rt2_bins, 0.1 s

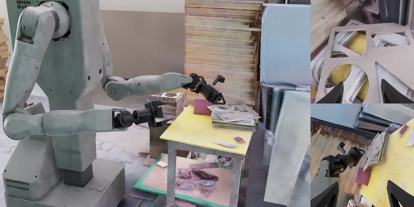R 529 -104 743, 70 71 -1, 29 -31 -91, 64. L 715 253 690, 64 49 -59, 55 -83 -10, 49. Base. Camera 902 -1496 1307, -28 90 -34, 96 30 0

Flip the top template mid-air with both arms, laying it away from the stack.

0 128 128 128 128 128 128 74 133 127 118 125 130 127 164 128 128 128
